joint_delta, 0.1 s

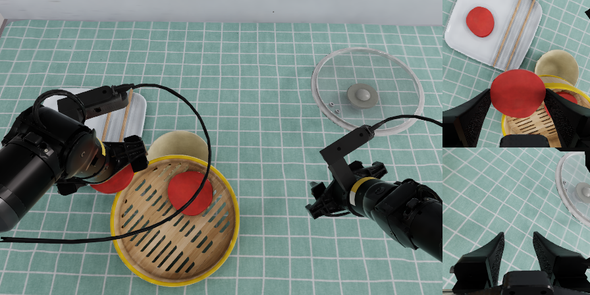R joints 23 94 -45 -19 11 7, 355 -161 78, 58 15 -80, 50 -84 21, 46. L joints -22 89 -69 11 60 -46, 334 219 153, 31 6 -95, 35 -93 6, 83. Camera 86 29 683, 48 1 -88, 2 -100 0

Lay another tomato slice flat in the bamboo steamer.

R500500500500500500501 L413468550548483376485
